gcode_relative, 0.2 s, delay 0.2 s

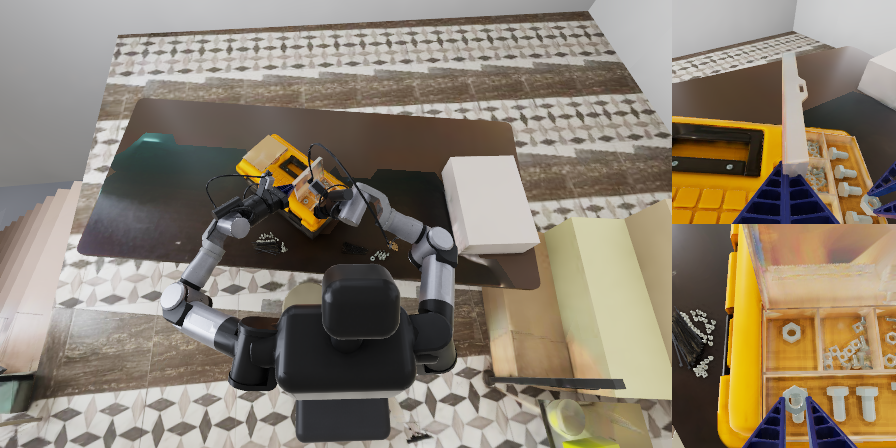R 507 71 249, 42 48 -77, 75 -66 0, 16. L 558 158 313, 69 -67 -25, -66 -74 14, 2. Camera -43 35 1336, 40 -2 -92, -3 -100 1

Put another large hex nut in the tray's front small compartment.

T1 G91 G1 X4.4 Y4.7 Z-12.2 A0.0 B0.0 C0.0 S0.0
T2 G91 G1 X0.0 Y0.0 Z0.0 A0.0 B0.0 C0.0 S0.0
